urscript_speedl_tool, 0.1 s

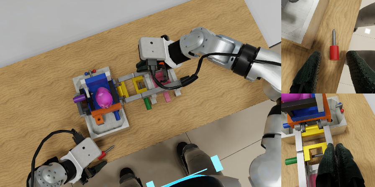R 0 804 282, -75 65 -11, -12 2 99, 0. L -111 892 75, 48 80 37, 61 0 -79, 35. Camera 951, 0 97 26, 100 0 0

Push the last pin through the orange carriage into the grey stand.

speedl(in_tool([0.000, 0.000, 0.000, 0.00, 0.00, 0.00]), a=5) # right
rq_move(255) # right
speedl(in_tool([0.002, -0.001, 0.023, 0.00, 0.00, 0.00]), a=5) # left
rq_move(131) # left
